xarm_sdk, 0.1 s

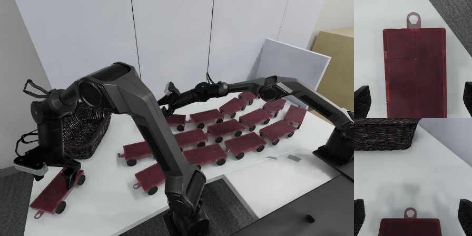R 479 220 93, 43 79 -43, 88 -48 -1, 94. L 250 626 82, -18 25 -95, 60 79 10, 94. Camera -229 435 569, 74 -33 -58, -41 -91 0
right.set_servo_cartesian([479.2, 220.0, 93.0, -179.2, -64.8, 60.4])
right.set_gripper_position(796)
left.set_servo_cartesian([249.7, 626.0, 81.8, 174.2, -17.0, 144.3])
left.set_gripper_position(803)

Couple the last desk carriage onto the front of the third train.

right.set_servo_cartesian([478.6, 223.4, 63.1, -178.6, -63.8, 60.0])
right.set_gripper_position(803)
left.set_servo_cartesian([252.8, 624.8, 61.0, 174.3, -17.0, 144.1])
left.set_gripper_position(795)
